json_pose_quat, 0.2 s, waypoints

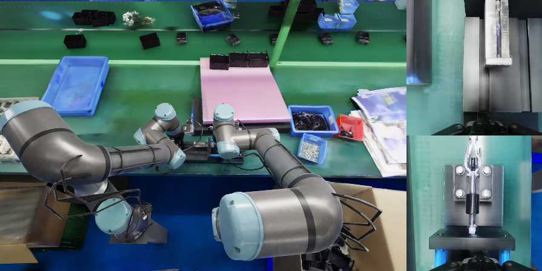R 336 -113 86, 0 1 -100, -100 -1 0, 0. L 376 73 40, 0 -13 -99, -100 0 0, 0. Camera -122 -46 1039, 49 1 -87, 1 -100 0
{"right": {"position": [0.336, -0.113, 0.086], "rotation": [0.001, -0.709, 0.705, 0.003], "gripper": 0.000}, "left": {"position": [0.376, 0.073, 0.040], "rotation": [0.048, 0.705, -0.706, 0.048], "gripper": 0.000}}

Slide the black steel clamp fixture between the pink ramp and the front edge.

{"right": {"position": [0.335, -0.134, 0.094], "rotation": [0.002, -0.708, 0.707, 0.000]}, "left": {"position": [0.378, 0.053, 0.051], "rotation": [0.049, 0.703, -0.708, 0.049]}}
